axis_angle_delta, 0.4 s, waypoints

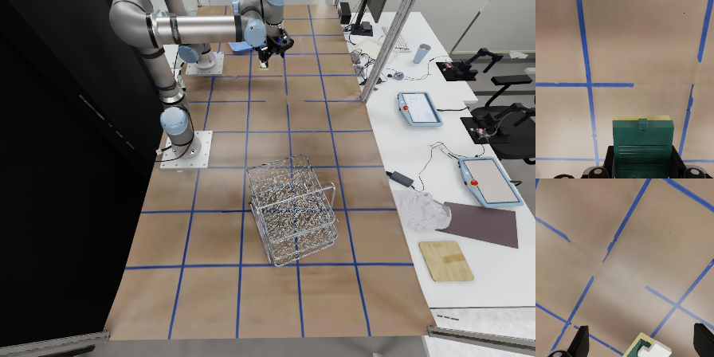R 466 -88 322, 3 21 -98, -85 -51 -14, 88. L 412 55 258, 0 -34 -94, 100 1 0, 45. Camera 431 -1117 1005, 0 49 -87, 100 -1 -1

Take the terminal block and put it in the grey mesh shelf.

right position: -5.3 7.8 -2.0; rotation: 0.25 0.33 -0.91 32.7
left position: 0.0 0.0 0.0; gripper: 0.5
